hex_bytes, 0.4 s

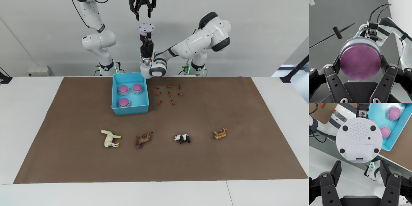R -51 363 812, -2 100 -1, -87 -2 -50, 66. L -37 413 787, 1 -100 -1, -41 -2 91, 80. Camera 891, 2 81 58, 100 -2 0

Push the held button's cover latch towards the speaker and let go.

8027FF8058008008003E88008008008008008008C9
